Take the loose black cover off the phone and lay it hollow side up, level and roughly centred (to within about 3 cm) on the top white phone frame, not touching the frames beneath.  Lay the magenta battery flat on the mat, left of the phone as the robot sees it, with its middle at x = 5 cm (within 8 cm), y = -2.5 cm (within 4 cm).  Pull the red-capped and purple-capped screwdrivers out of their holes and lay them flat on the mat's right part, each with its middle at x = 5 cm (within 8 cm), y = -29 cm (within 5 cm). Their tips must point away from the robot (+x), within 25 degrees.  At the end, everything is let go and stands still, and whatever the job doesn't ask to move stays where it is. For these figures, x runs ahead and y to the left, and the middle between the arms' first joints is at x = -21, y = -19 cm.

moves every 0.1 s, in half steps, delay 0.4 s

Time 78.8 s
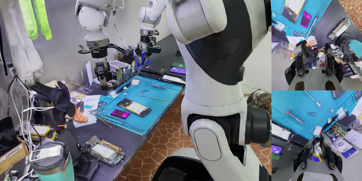C530 R508606505485596478406479474016e563481531 L470591420509600501508500400055e495464384

R520514484519476504490
R520514482517476504490
R520514482517476504490
R520514484519478504490
R520514484519478504490
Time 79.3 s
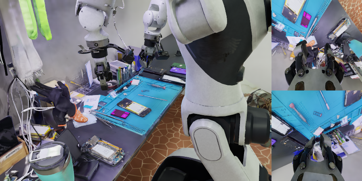C530 R513609502484598492416482450016e559478524 L470591420509600501508500400055e495464384

R520516482516476502490
R520516482516476502490
R520516482514478502490
R522518481514480502490
R522518483512482503490
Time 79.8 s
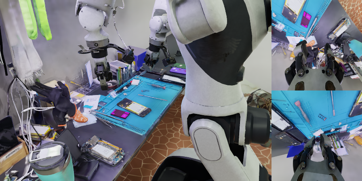C530 R517612499480598505428489431016e554478516 L470591420509600501508500400055e495464384

R522518481510484501490
R520518484508488501490e478524502
R520518484506490501490e479530512
R524520481502494500490
R522520483502496498490
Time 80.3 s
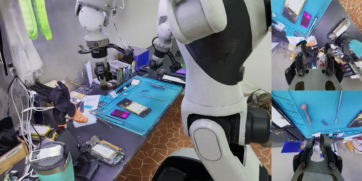C530 R522616495475596514441497419016e548480508 L470591420509600501508500400055e495464384

R520522484
R518522484e482536522
R519524486e483540532
R519524486
R511516491
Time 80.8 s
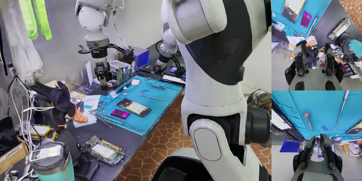C530 R526620492474595518446500416016e543486508 L470591420509600501508500400055e495464384

R507516493
R506518495e490530519
R508518495e493532525
R507518493
R505516493
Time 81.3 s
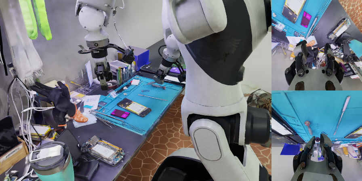C530 R530625490474595517446501416016e540493511 L470591420509600501508500400055e495464384

R506516495
R504514496e496524515
R504512496e496524519
R503512494
R503512494
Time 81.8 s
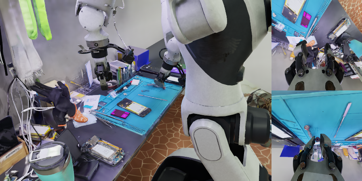C530 R531629489474595517446501416016e538499513 L470591420509600501508500400055e495464384

R504510496
R504510496
R504510496e499518512
R502506498e502514514
R502506496
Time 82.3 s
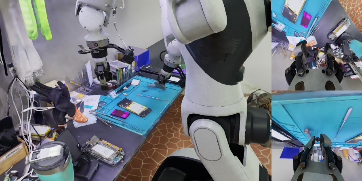C530 R532632489474595517446501416016e536503515 L470591420509600501508500400055e495464384

R502508496
R504510496
R504510496
R504508496
R502508496e499514508
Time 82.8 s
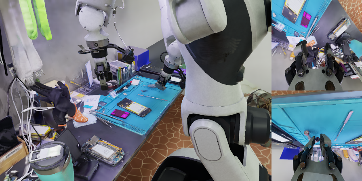C530 R532633489474595517446501416016e536506517 L470591420509600501508500400055e495464384

R502508496e499516510
R502506498
R502504498
hold
hold
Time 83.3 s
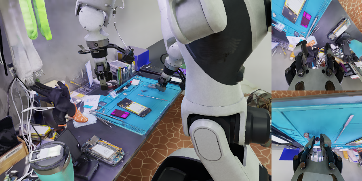C530 R533635488474595518446501416016e535508517 L470591420509600501508500400055e495464384

hold
R502500498500498500518
R500500498500498500518
R492488503500500500514
R487476508
R470454521496500496500
R463440530493498491500
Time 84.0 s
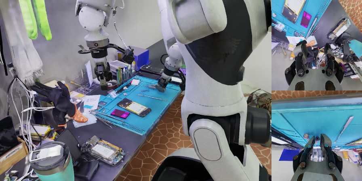C530 R533636488474595517447500415023e536508518 L470591420509600501508500400055e495464384

R449430544493498489500
R445430548488498483500
R447438548490500485500
R453446544493502489500
R467462530493500493500
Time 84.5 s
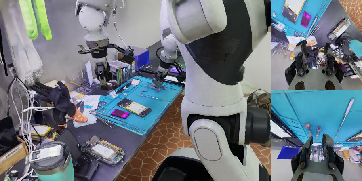C530 R529627492481597513448501415031e543497523 L470591420509600501508500400055e495464384

R472472523498500496500
R487486512
R492494505
hold
hold
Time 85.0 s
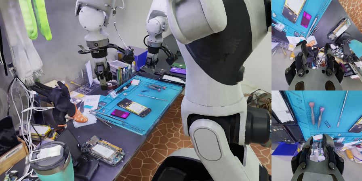C530 R520615501494600504449500414031e555485528 L470591420509600501508500400055e495464384

hold
hold
hold
hold
hold
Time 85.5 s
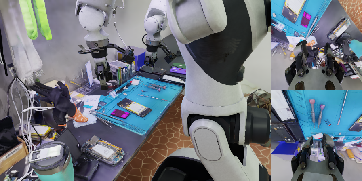C530 R519614502495600504449501414031e555484528 L470591420509600501508500400055e495464384

hold
hold
hold
hold
hold
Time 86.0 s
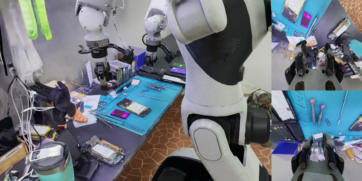C530 R519613502495600504449501414031e556484528 L470591420509600501508500400055e495464384

done
